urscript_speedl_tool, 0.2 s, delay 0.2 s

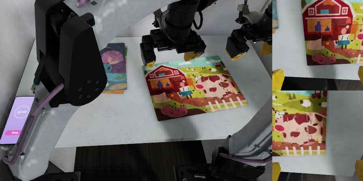R 342 391 403, 1 100 2, 98 -2 22, 94. L 100 378 358, 2 100 8, 98 -4 22, 94. Camera 539, 2 83 56, 100 -3 0

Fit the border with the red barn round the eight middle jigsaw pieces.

speedl(in_tool([-0.001, 0.002, 0.000, 0.00, 0.00, 0.01]), a=5) # right
rq_move(0) # right
speedl(in_tool([0.002, 0.000, -0.002, 0.02, -0.02, 0.00]), a=5) # left
rq_move(0) # left
